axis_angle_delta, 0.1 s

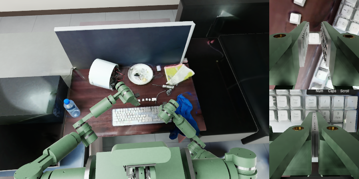R 434 -213 41, 26 0 -97, 1 -100 0, 0. L 515 -39 51, 12 -32 -94, -94 -35 0, 15. Camera -30 21 1201, 50 -3 -87, -7 -100 0

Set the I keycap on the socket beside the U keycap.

left position: -2.0 0.4 2.4; rotation: -0.09 0.01 -1.00 5.4; gripper: 0.9
